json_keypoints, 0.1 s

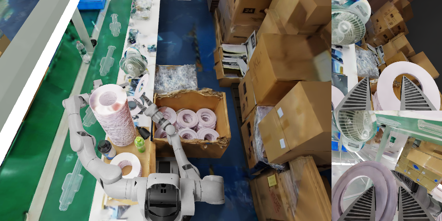R 647 205 231, 64 72 25, -64 69 -35, 50. L 714 298 272, 61 -75 -25, -28 -50 82, 71. Camera -122 -3 1321, 52 0 -86, 2 -100 1
{"right": {"points": [569.5, 118.4, 201.0, 669.1, 180.9, 243.5, 624.3, 229.3, 219.2]}, "left": {"points": [641.1, 388.2, 302.0, 700.8, 274.9, 308.6, 726.5, 320.3, 234.6]}}

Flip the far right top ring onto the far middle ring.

{"right": {"points": [570.4, 141.6, 215.2, 666.6, 204.9, 260.2, 628.7, 247.1, 242.5]}, "left": {"points": [642.4, 385.3, 305.4, 701.6, 271.6, 315.9, 728.3, 316.1, 239.4]}}
